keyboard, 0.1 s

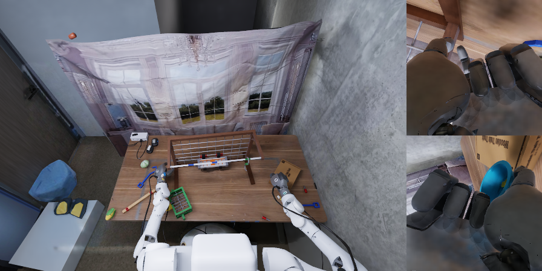R 465 1197 585, 57 69 44, 30 32 -90, 60, tips -58 -135 232, -57 -212 233, -17 -147 130, 6 -146 128, 25 -145 122. L -268 1282 749, 37 81 45, -76 -1 65, 10, tips -73 155 215, -74 173 216, -37 148 124, -17 150 124, 3 154 118. Camera 1346, -2 77 63, 100 3 0

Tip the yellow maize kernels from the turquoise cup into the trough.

R> x43 L> a2 f1 w2 q1 x1
